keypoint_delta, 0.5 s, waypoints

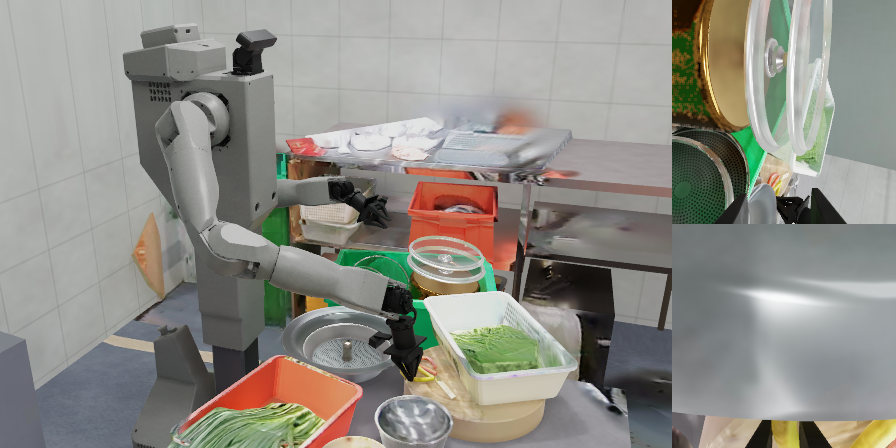R 192 930 1417, 19 98 -7, 63 -7 77, 13. L 169 745 2056, 70 37 -62, 29 -93 -22, 29. Base. Camera 1010, 0 34 94, 100 0 0

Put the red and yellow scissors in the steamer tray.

R500500500508500511492501491 L491500504497506499500497498 B500500500
